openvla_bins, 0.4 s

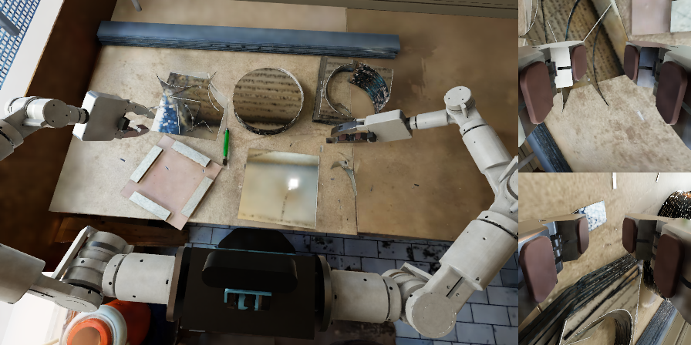R 342 -160 1166, -72 6 69, -65 -39 -65, 51. L -449 -205 1069, 29 -13 95, -51 82 27, 51. Camera 1088, 1 -31 -95

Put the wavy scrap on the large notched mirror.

145 135 127 128 128 130 127 128 128 128 128 128 128 128
